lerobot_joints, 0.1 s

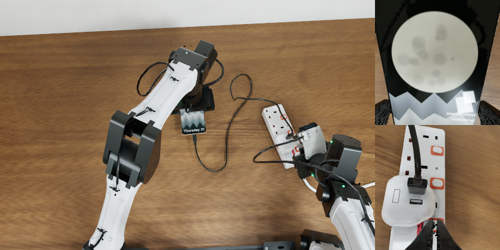R joints -14 59 20 -9 -12 -29, 272 -277 82, 70 5 -72, 26 -95 18, 0. L joints -30 138 121 -73 0 -33, 408 19 62, 0 0 -100, 6 -100 0, 71. Camera 10 26 902, 39 1 -92, -4 -100 -3
{"right_j1.pos": -14.0, "right_j2.pos": 58.7, "right_j3.pos": 19.8, "right_j4.pos": -9.0, "right_j5.pos": -12.1, "right_j6.pos": -28.6, "right_grip.pos": 0, "left_j1.pos": -29.7, "left_j2.pos": 137.8, "left_j3.pos": 121.1, "left_j4.pos": -73.1, "left_j5.pos": -0.1, "left_j6.pos": -32.5, "left_grip.pos": 83}

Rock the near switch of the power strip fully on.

{"right_j1.pos": -14.1, "right_j2.pos": 58.4, "right_j3.pos": 18.9, "right_j4.pos": -8.9, "right_j5.pos": -12.3, "right_j6.pos": -29.2, "right_grip.pos": 0, "left_j1.pos": -30.2, "left_j2.pos": 141.3, "left_j3.pos": 122.5, "left_j4.pos": -72.2, "left_j5.pos": -0.2, "left_j6.pos": -31.0, "left_grip.pos": 35}
